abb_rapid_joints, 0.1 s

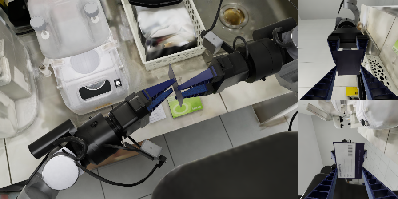R joints -21 -38 -1 -91 -127 88 -80, 318 -92 170, 0 100 0, 0 0 -100, 55. L joints -20 43 -35 -122 105 20 -116, 332 -74 170, 27 -96 -1, 0 1 -100, 55. Camera 142 39 724, 31 -10 -95, -31 -95 0
T_ROB_R: MoveAbsJ [-20.6,-37.5,-1.0,-90.7,-127.1,87.9,-79.8], vmax, fine, tool0;
T_ROB_R: g_MoveTo 55.0;
T_ROB_L: MoveAbsJ [-19.6,43.2,-35.4,-122.2,105.5,20.1,-116.3], vmax, fine, tool0;
T_ROB_L: g_MoveTo 55.1;

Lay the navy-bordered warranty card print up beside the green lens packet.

T_ROB_R: g_MoveTo 48.0;
T_ROB_L: MoveAbsJ [-19.6,43.2,-35.0,-122.3,105.7,20.0,-116.2], vmax, fine, tool0;
T_ROB_L: g_MoveTo 48.5;
